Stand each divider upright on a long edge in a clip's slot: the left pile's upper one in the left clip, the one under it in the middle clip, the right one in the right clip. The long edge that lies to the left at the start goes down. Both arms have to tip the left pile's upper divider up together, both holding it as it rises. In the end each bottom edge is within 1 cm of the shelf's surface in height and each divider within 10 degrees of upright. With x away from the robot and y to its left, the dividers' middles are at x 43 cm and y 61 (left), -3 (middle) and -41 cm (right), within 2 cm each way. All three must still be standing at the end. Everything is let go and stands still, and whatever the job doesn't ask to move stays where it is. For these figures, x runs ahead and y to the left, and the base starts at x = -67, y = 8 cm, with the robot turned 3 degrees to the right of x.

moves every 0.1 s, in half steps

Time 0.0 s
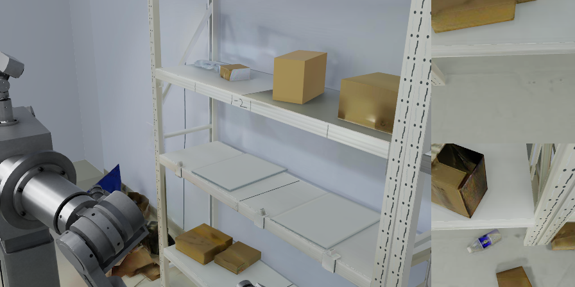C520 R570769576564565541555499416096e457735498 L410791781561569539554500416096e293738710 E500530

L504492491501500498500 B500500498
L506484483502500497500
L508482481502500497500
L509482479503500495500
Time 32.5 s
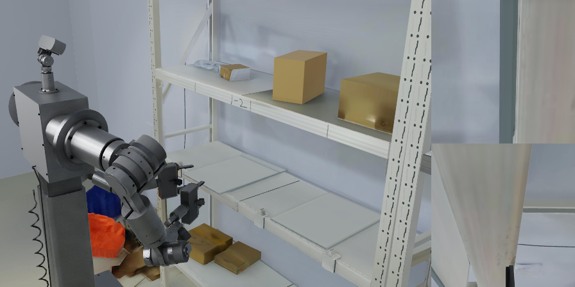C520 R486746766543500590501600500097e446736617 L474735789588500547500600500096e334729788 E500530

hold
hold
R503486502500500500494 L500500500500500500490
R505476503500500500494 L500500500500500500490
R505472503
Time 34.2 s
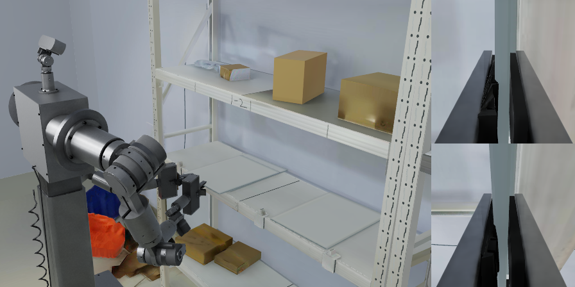C520 R488735768544500590500600500004e440735619 L474735789588500547500600500004e334729788 E500530

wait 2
R500490500495500497496 L500494500496500495496
R502482501492502494496 L502490501493500493496
R502478501490502493496 L503488500490500493496
R502474501489500492496 L503486500489500492496
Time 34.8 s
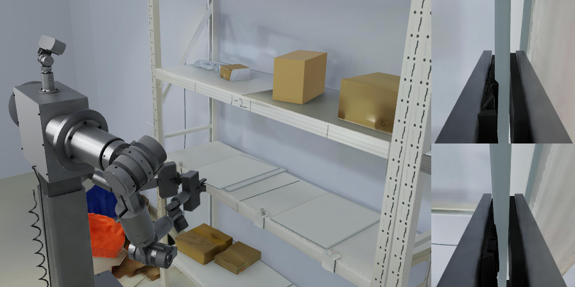C520 R489731768544503590505600494004e431734622 L474733789588499547505600494004e334729788 E500530

R502472501489500492496 L503486500490502490496
R502472501489502492496 L503486500490502490496
R500482500493502495496 L503492500493500495496
R500482500493500495496 L503490500492500494496
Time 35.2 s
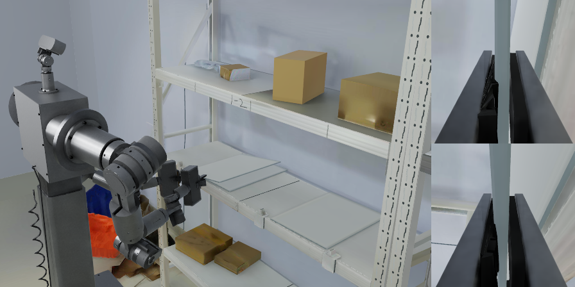C520 R489727768545508589511598486004e418729628 L474731789589497546511598486004e334729789 E500530

R500476503489500492496 L503488500489500492496
R500474503487502491496 L503488500487500491496
R500472503488502489496 L503486500488500489496
R499478502492500494496e476480520 L503488500493502493496
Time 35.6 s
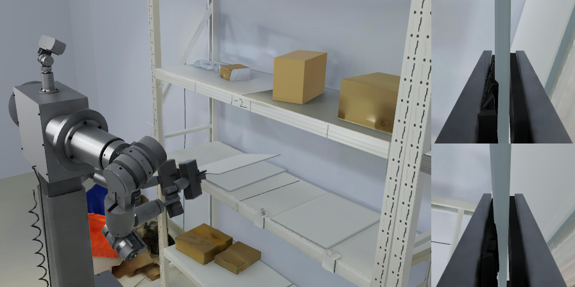C520 R489721769546512588518596477004e407722636 L475729789588495547518596477004e335729789 E500530

R499480502490500493496 L504490498490502493496
R500474503487500488496 L504488498487500491496
R499472504485500490496 L504488498487500488496
R499474504487500491496 L504488498487500488496
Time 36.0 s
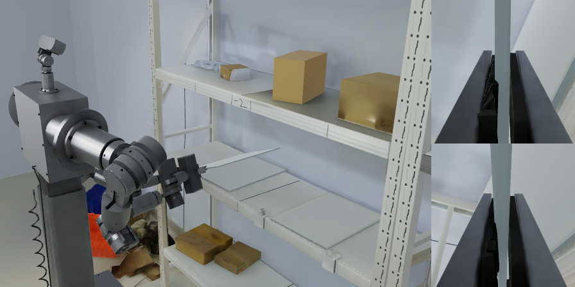C520 R489716769547518586525591468004e402716641 L476727789588493547525591468004e336728789 E500530

R499470504488500489496e492482519 L504486498487500491496
R499472504487502488496e506494512 L505486496485502490496
R499472504485502487496 L507488497485502487496e513494507
R499474504485500490496 L504488498487500488496
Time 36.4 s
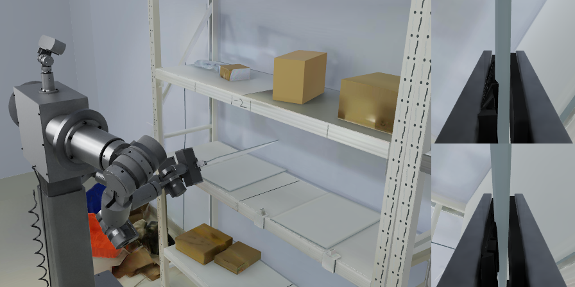C520 R489711770550523584532585458004e401714645 L476724789588490547532585458004e338727789 E500530

R498474506487500491496 L505488496487500491496
R500472507487500488496 L506488495485500490496
R500470507485500487496e521500515 L505486496485500487496
R499476504487500491496e522502511 L505488496488502489496
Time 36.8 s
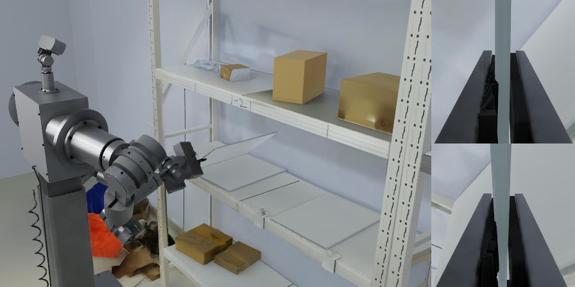C520 R488705771552528581539577449004e404713648 L478722788587488549539577449004e340726788 E500530

R499476504487500491496 L506488495487502491496
R498472506485500487496 L506486495484500488496
R497470508485500487496e523496519 L506486495485500487496
R498478506489502492496e531506512 L505490496489500492496
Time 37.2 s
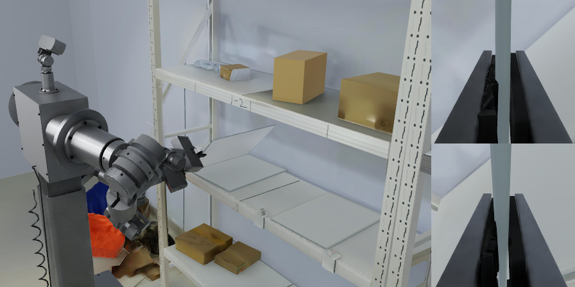C520 R488700772555532577545567440004e407711652 L479720787586487550545567441004e342725787 E500530

R498478506488502489496 L505490496487500491496
R497474508485500487496 L506486495485502487496e516490502
R496472509482500487496e534494524 L507484493483502486496e518490503
R498482506489500492496e546508511 L505490496489500492496
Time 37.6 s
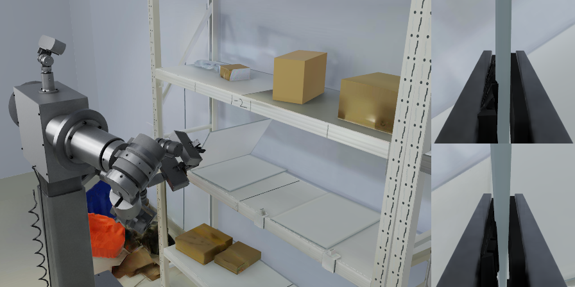C520 R487696774558536573550555433004e413710656 L480718787585485551550555433004e345723786 E500530

R501482506490500490496 L505492493490500493496
R497480508484500488496 L506488492484500488496
R494476508484500488496e541492522 L507486493484500488496
R497482505491500491496e552504513 L505490493491502491496
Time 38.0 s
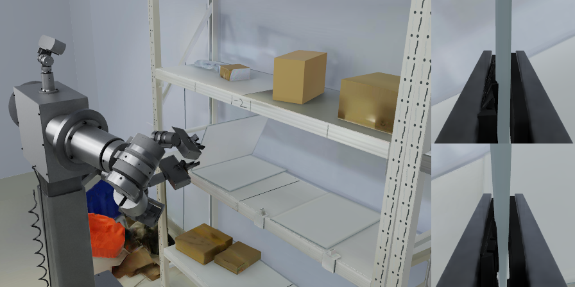C520 R486692775561539569553544428004e420709660 L481716785584484552554544428004e347722784 E500530

R501484506491500491496 L503492495491502491496
R498486506485500490496 L505492493487500491496
R497484508487500488496e545490520 L506490492485500490496
R495484507488500489496e556494518 L506490495487500491496e516488502
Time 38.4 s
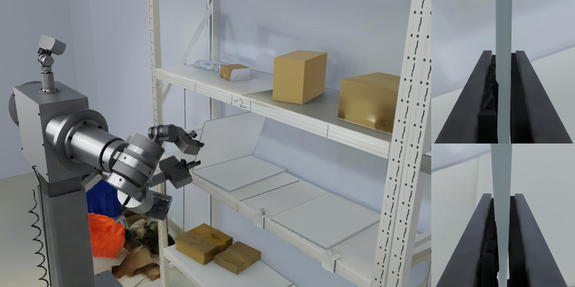C520 R486689776564541565556532424004e427707664 L482714784583483554556533424004e349720782 E500530

R502488504493502493496 L505492496493500495496e514490508
R497484508485502490496 L506488492487502488496
R492478511476500483496e540464536 L509486487475502480496
R491476513474500481496e550462536 L510484485474500481496
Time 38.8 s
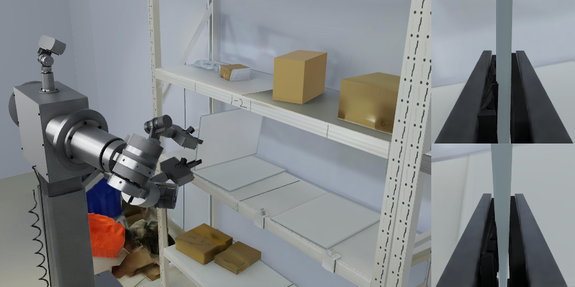C520 R484686778569543558558515420004e433702669 L483712782581482556558515420004e352718780 E500530

R495478514475502480496 L509484487476500483496
R495482511483500486496 L507488490482502487496
R497490505489500492496 L505490493490502493496
R499496502495500497496e521490508 L502496497495500497496
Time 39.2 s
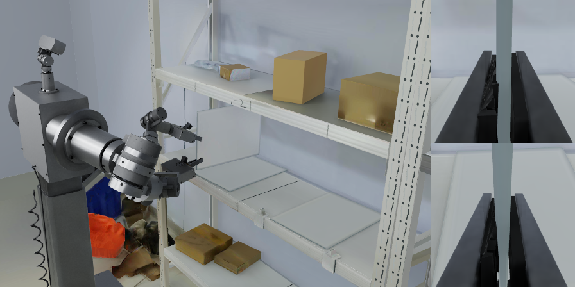C520 R484684780573543553558500419004e436696673 L485710781580482557558501419004e354716777 E500530

Re522496504 Le508494503
Le507496507
hold
hold
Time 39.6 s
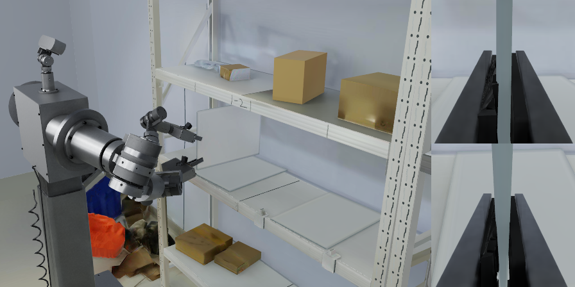C520 R484684780573543553558500419004e438696674 L485710781580482557558500419004e355715778 E500530

hold
hold
hold
hold
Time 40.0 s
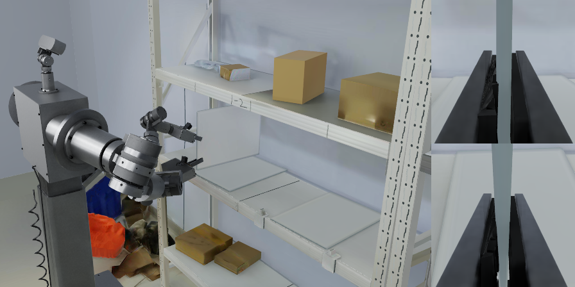C520 R484684780573543553558500419004e438696674 L485710781580482557558500419004e355715778 E500530

R500498500500500500535
R500498500500500500535
R500500500500500500514
hold
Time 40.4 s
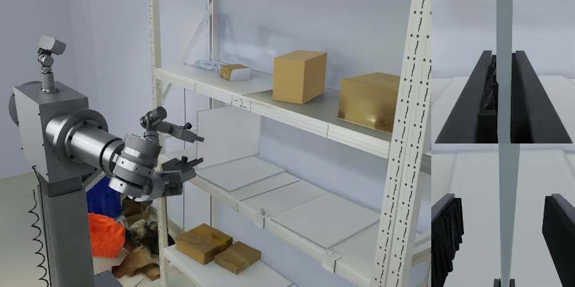C520 R484684780573543553558500419038e438696674 L485710781580482557558501419004e355715778 E500530

hold
hold
R490500493500500500536
R480500486500500500536
R481500489500500500511
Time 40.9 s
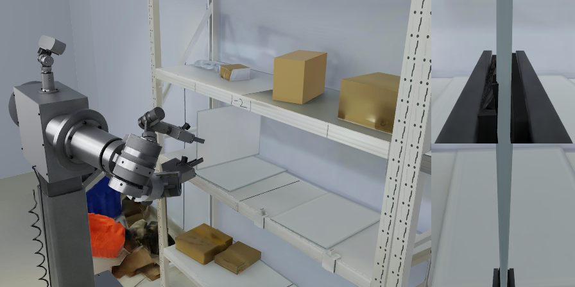C520 R481684778573543553558500419074e437697673 L485710781580482557558501419004e355715778 E500530

R482504487502500501519e516508494 L495500507
R480508483505500503519e521514491 L493500513
R482506484505500503500 L493502517
R482510484505500503500 L493500517e499504526
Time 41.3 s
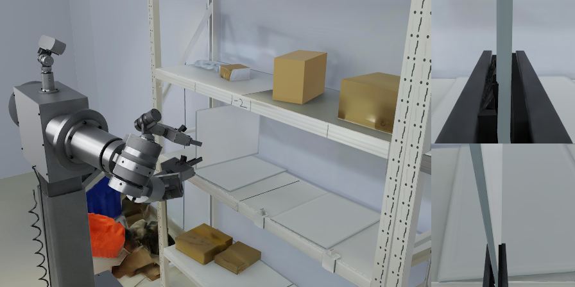C520 R477685775572543554558504419093e439700671 L483710783580482558558500419004e354717781 E500530

R488506489 L495500511e502500521
R496508495505500503500e523508495 L493500513
R500512497507500505500e532508493 L489502522
R504512498507500505500 L487502525
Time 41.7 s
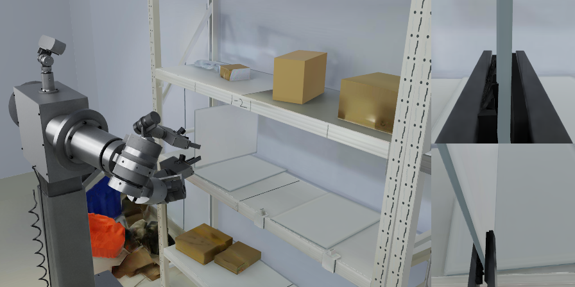C520 R476687773571543556558509419093e442703669 L482710787580482557558500419004e353718786 E500530

R502512497508500506500 L487502525
R501514496508500506500 L487502525
R501514496507500505500e523510489 L487502525
R502514497507500505500e527508490 L487502525
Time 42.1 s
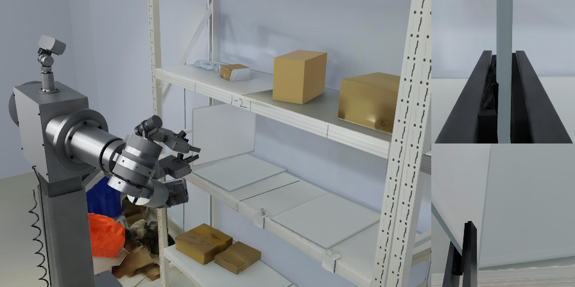C520 R476691773569543559558517420093e444705667 L479710792580482557558500419004e350720791 E500530

R504506498 L493502517
R501508498504500505500 L494502515
R501512498507500507500 L489500522
R504514498508500506500e521510488 L487502525
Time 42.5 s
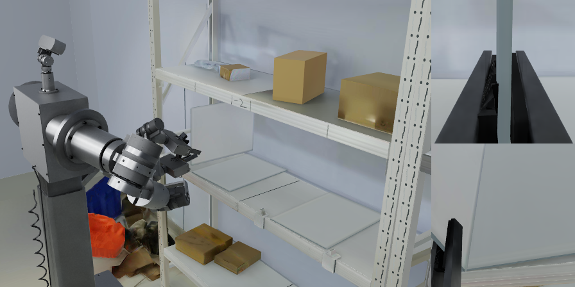C520 R476692773567543560557522421093e445707665 L477710796580482557558500419004e348722794 E500530

R504514498507500505500e525510489 L487504525
R504510498507500505500 L487502525
R502512497507500505500 L487502525
R504514498507500505500 L487502525
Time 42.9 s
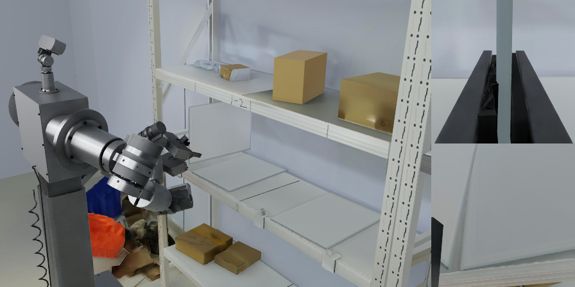C520 R477695772566542563556528422093e448710662 L475711801580482557558500419004e344723798 E500530

R503514500508500506500 L488502523
R502512497508500506500 L488502523
R502512497507500505500e518508488 L487502525
R504514498505500506500e521506488 L489502526
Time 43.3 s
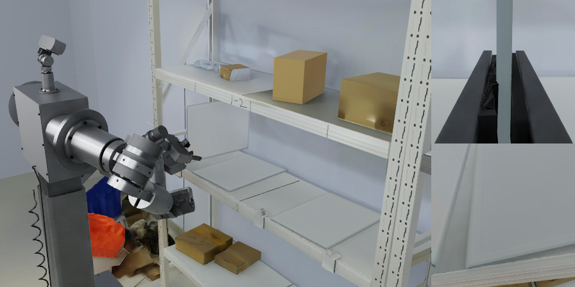C520 R477698772563541566555536425093e450713659 L472711807580482557558500419004e341725803 E500530

R506512499507500505500 L489502526
R504512498508500506500 L487502525
R502514497508500506500 L487502525
R502514497507500505500 L487502525
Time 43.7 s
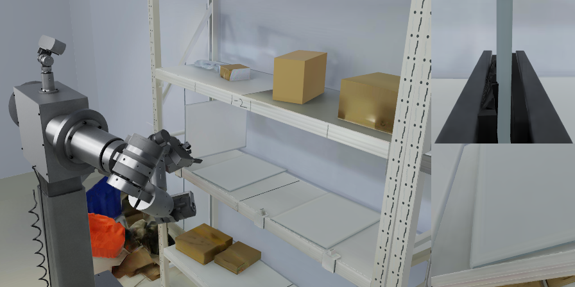C520 R478701772562539568554542427093e451715656 L469711812580482557558500419004e337726808 E500530

R502514497505500506500 L487502525
R504514498507500507500 L487502525
R504514498508500506500 L487502525
R504514498508500506500 L487502525
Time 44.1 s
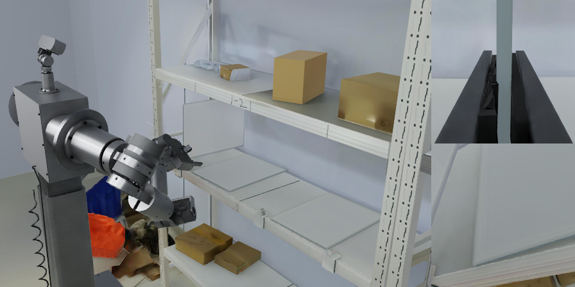C520 R478704771560538571552549430093e452718652 L466712818580482557558500419004e334727812 E500530

R502514497508500506500 L487502525
R502514497508500506500 L489502526
R504516498508500506500 L489502526501498498496
R504516498508500506500 L487502525
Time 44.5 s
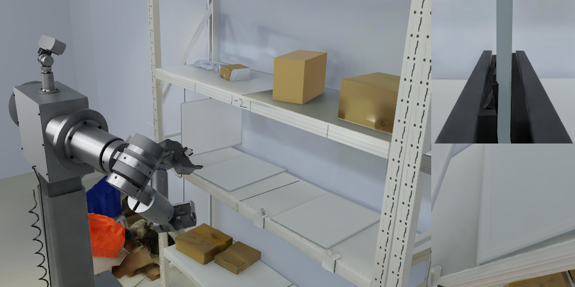C520 R479707771558536573550556433093e452721648 L464712823579481558559500419004e331727816 E500530

R502510497 L492502514
R502514497507500507500 L493500513
R504522498513500512500 L491500516
R506528495515500510500 L492502519
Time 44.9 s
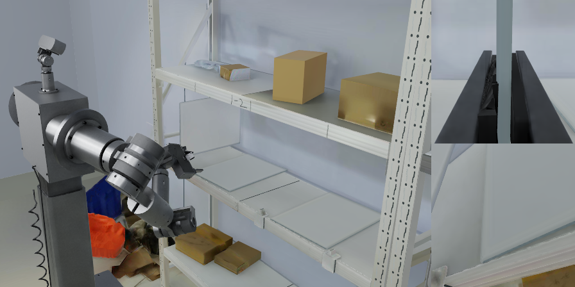C520 R479710771555534576546564438093e452724643 L462712826579481558559500419004e329727818 E500530

R506528495513500509500 L493502517
R506528495512500511500 L496500509
R506526495513500512500
R506528495515500510500
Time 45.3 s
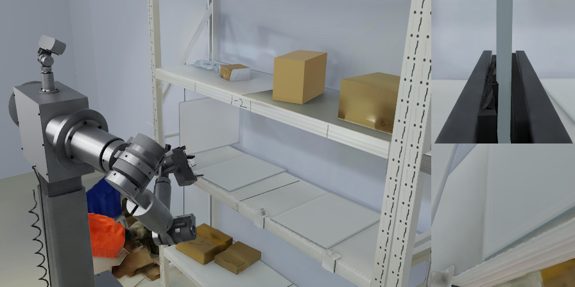C520 R480715770553530579541573445093e452727637 L461712828579481558559500419004e328727819 E500530

R505528496513500509500
R506526495512500511500
R506526495513500512500
R506528495513500512500
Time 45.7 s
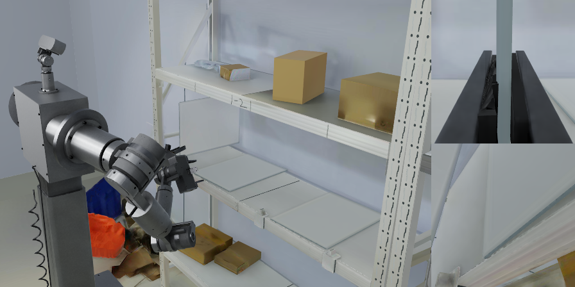C520 R481721769550525583534583455093e451731630 L461712828579481558559500419004e328727819 E500530

R506526495513500509500
R506526495513500509500
R506528495513500512500
R506528495513500512500
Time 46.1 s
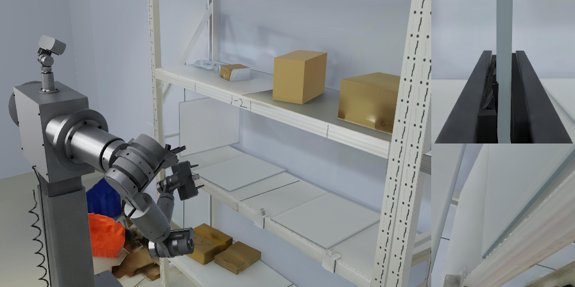C520 R483727768548520586527590465093e450733625 L461712828579481558559500419004e328727819 E500530

R505526496515500510500
R505526496515500510500e475508480
R506528495513500512500
R505528493513500512500
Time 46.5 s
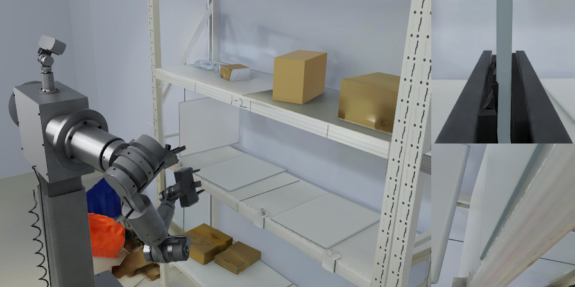C520 R484732768546513588519595476093e445735620 L461712828579481558559500419004e328727819 E500530

R503526495512500511500
R505526496512500511500
R505526496515500510500
R505528496516500512500
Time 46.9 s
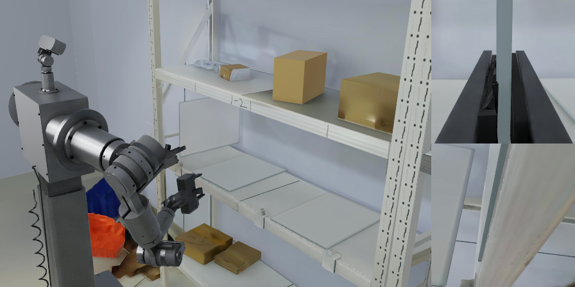C520 R485738767545507589511598487093e439735619 L461712828579481558559500419004e328727819 E500530

R503526495513500512500
R510524500510500510500
R517522504510500510500
R518520506510500510500
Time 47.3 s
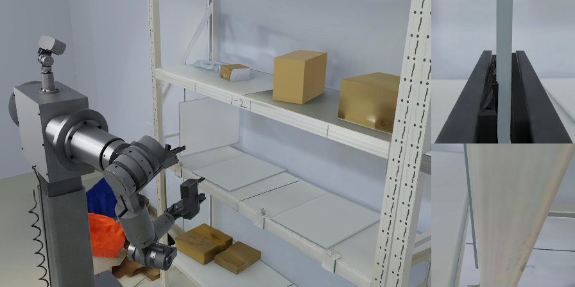C520 R487743767544502590504600496093e432734621 L461712828579481558559500419004e328727819 E500530

R514518505509500509500
R514510508505502503500
R517506510
R516502512e516496512
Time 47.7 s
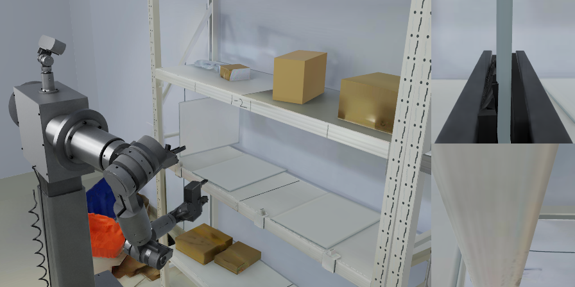C520 R490745769544501590501600499093e429733625 L461712828579481558559500419004e328727819 E500530

R515502510502500501500e519498511
R516502509
R514502508
R511502508
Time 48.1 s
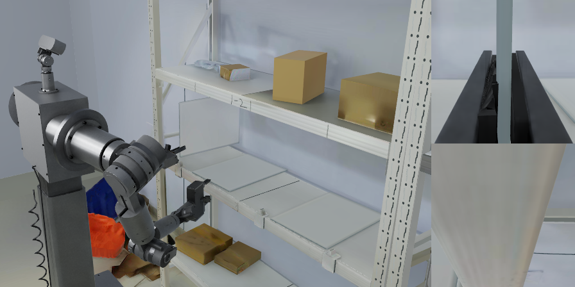C520 R494746771544500590501600499093e432732627 L461712828579481558559500419004e328727819 E500530

R510500507
R510500507
R508500506
R507500505502500501500
